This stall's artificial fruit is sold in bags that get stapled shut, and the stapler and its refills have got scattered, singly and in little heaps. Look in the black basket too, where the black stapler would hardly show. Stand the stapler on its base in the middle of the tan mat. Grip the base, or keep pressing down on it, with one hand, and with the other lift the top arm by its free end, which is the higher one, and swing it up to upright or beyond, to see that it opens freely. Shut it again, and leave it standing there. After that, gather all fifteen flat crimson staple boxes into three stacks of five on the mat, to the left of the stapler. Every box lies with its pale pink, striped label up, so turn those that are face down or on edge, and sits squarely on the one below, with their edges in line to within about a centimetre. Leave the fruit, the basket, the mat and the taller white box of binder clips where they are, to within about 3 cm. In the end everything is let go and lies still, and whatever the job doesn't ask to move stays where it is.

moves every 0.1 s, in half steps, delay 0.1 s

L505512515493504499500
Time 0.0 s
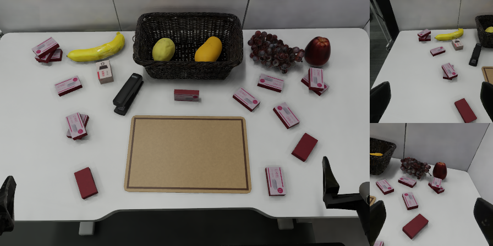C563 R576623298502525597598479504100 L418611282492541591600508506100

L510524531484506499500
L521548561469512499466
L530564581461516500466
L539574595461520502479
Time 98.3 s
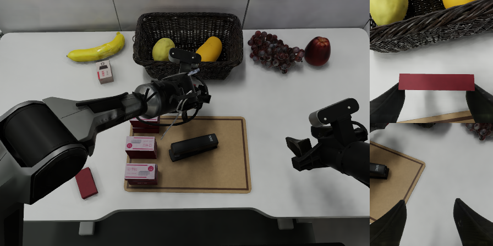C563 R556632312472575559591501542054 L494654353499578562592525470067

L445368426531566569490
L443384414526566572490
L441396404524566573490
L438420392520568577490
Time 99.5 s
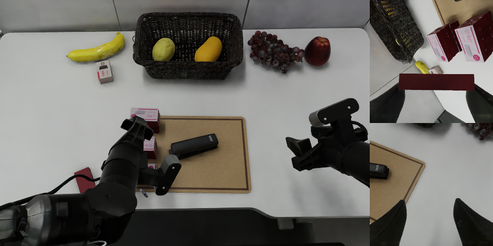C563 R556632312472575559591501542054 L472635311500562579440563450067

L496546471518570602490
L504546476520566597490
L508546479519564590490
L509534485517550571490
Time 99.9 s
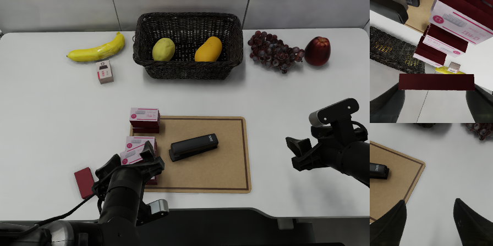C563 R556632312472575559591501542054 L474644306501557582404522486067

L507522490516540554490
L501506497512522532490
L496496500510512517490
L493490503509504509490
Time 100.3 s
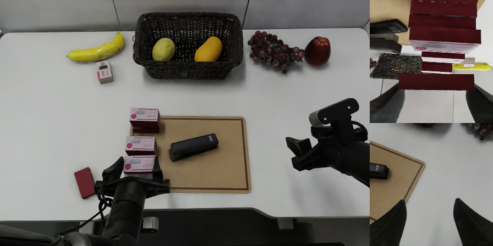C563 R556632312472575559591501542054 L475648304504555584400503502067

L493490503508502507490
L493490503508502507490
L493490503507502506490
L493492503507500506490
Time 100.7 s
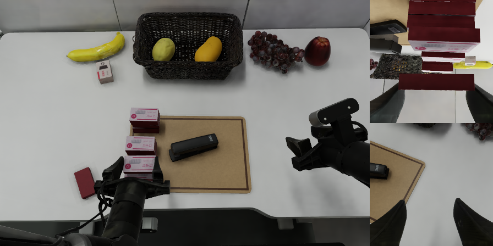C563 R556632312472575559591501542054 L475648305503553584400501503067

L495494502
L498496501
hold
hold
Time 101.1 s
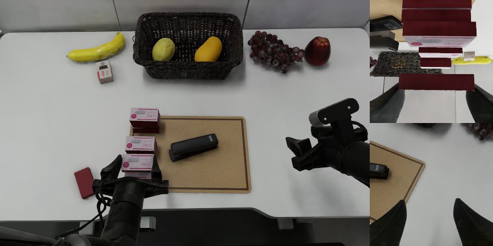C563 R556632312472575559591501542054 L475647305502552586400499503067

hold
L499522498488504499490
L497542499477510497490
L499556498479510497490
L502556499484506494490
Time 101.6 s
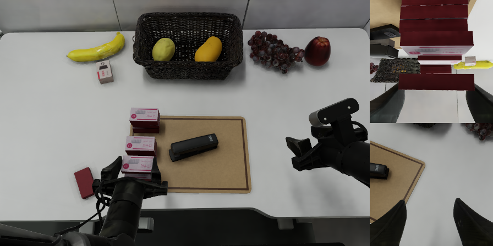C563 R556632312472575559591501542054 L474652305505558582400498507067

L505536498492502493490
L504520498494500496490
L502510499
L499508498
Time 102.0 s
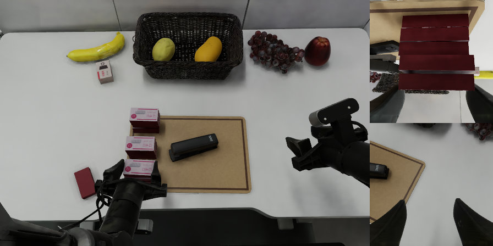C563 R556632312472575559591501542054 L474656305507559580400500509067

L501506497
L501506497
L501506497497498497514
L501506497497500497513
L501506497497500499509
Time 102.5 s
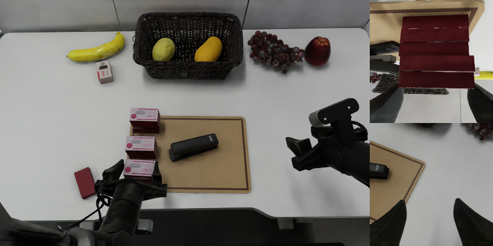C563 R556632312472575559591501542054 L474656304507560580400500509079

hold
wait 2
L499482503
L497468503
L472450506494488496500
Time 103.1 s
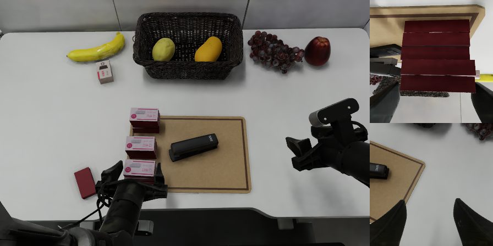C563 R556632312472575559591501542054 L475656304508561579400500509079

L448440511485476491500
L412464500466464487473
L389492487449456484473
L398518465435462479485
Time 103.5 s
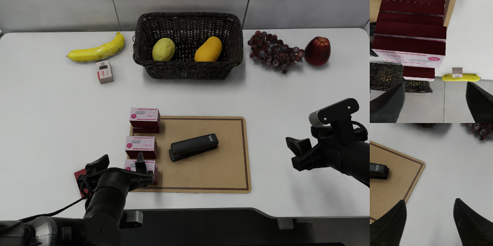C563 R556632312472575559591501542054 L462649306497571570401506490054

L415534448429468475500
L433544440434474480500
L442546441438476484500
L454540448451480494500
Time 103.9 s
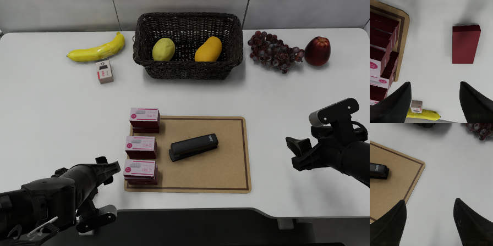C563 R556632312472575559591501542054 L446656298493592538406506466053

L464532455462484498500
L483518473479492498500
L493510484489498500500
L499504492
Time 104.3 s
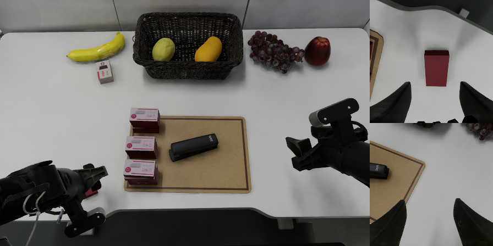C563 R556632312472575559591501542054 L442659293492597523409502459053

L499502494
L500502496
L500502496
L500502496
hold
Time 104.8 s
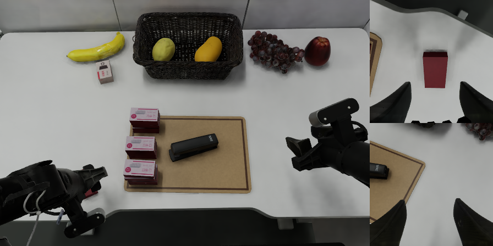C563 R556632312472575559591501542054 L442660293491597522409501459053

hold
hold
hold
R485486500495504513500 L500522504
R468474501489508525500 L500544509502502499500
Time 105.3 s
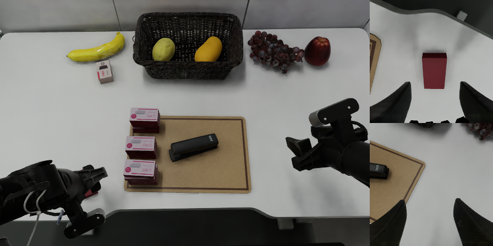C563 R556632312472575559591501542054 L441660292490597521409500459053

R434454506476514548507 L499570516
R408440506464518567507 L500582524505502496500
R386430510454518578500 L504566523504502494500
R378424512448518583500 L508546518506502493500
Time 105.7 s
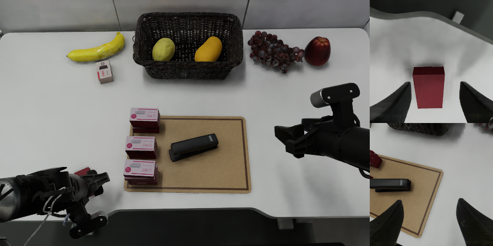C563 R545623315455573552589534531061 L440673294489597521408499460053

R372424514441516584500 L508522512504502494472
R371424515438514581500 L505510506502500495472
R371422517434510578500 L503506501498500496484
R373420516433508574500 L504506498498500496489
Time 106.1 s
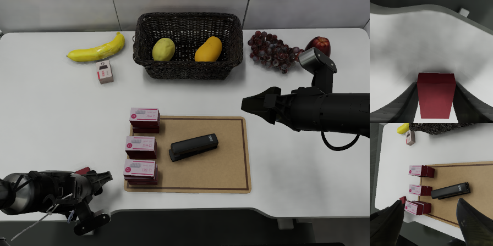C563 R526612320429561536566575505061 L440675296490597523408500460036

R381420514433504570500 L504492498498500496489
R389420511436500567500 L503478501501500497489
R414434504449498552500 L528444514513492476490
R435446497461496540500 L552412531526482455490
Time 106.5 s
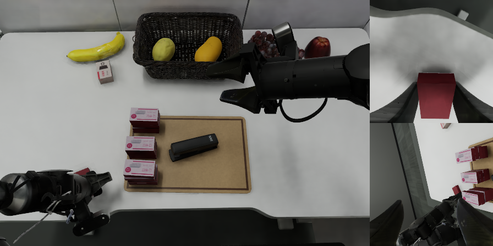C563 R509602325412542521536590474061 L441672295493597523408502460036

R462466493478496523500 L581390549537474432490
R478480490489496514500 L595382555542470419490
R489488490494496507500 L609376560541472411490
R491490489496496506500 L617370563541478407490
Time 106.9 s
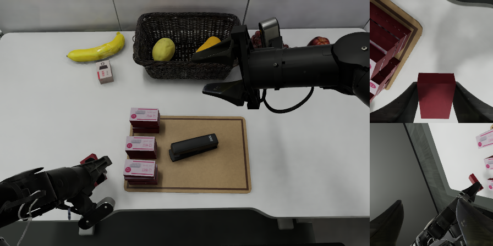C563 R505599325408536518529590467061 L453656302522588542423542452036

R492492488497496503500 L620364562535484407490
R493492490497496503500 L623356558532488406490
R494494492 L621350555529492410490
R495494494 L617342554528492408490
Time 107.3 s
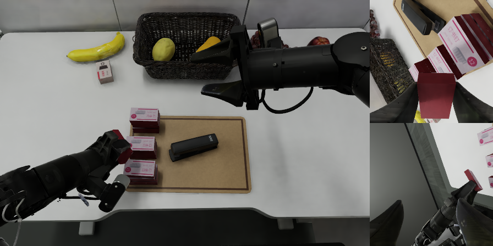C563 R505598324408535516528590466061 L471639310554563556456578455036

R497498497 L607340552528494411490
L598338548524496408490
L583340533520502409490
L570340519519504410490
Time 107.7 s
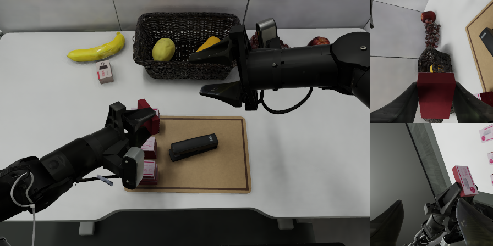C563 R504598324407534516528590466061 L487618317573527563496593464036

L550364504514506425490
L536388492513508441490
L517424494509504461490
L510448498506502475490
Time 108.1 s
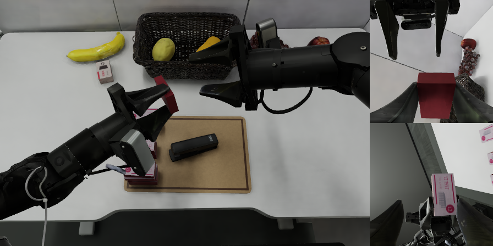C563 R504598324407534516528590466061 L494603317579501561523592469036

L504464500506500484490
L503468501506502489490
L503468501506502489490
L503468501506502489490
